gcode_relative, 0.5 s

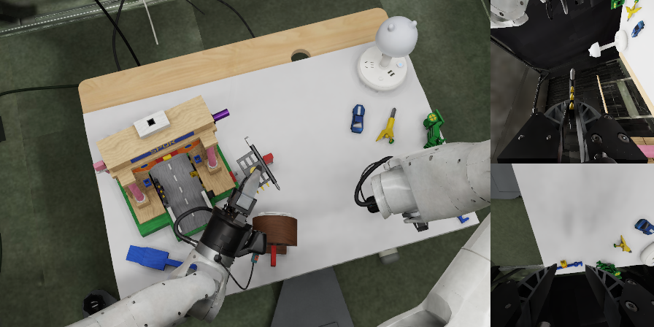R 283 -455 134, 11 -37 -92, 99 1 11, 47. L 379 -136 269, 71 -66 24, 38 6 -92, 6. Camera 83 -37 1230, 31 -8 -95, -26 -96 0

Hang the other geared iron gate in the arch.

T1 G91 G1 X-15.5 Y-41.4 Z-28.0 A-4.9 B4.1 C8.2 S47.8
T2 G91 G1 X0.0 Y0.0 Z0.0 A0.0 B0.0 C0.0 S0.0
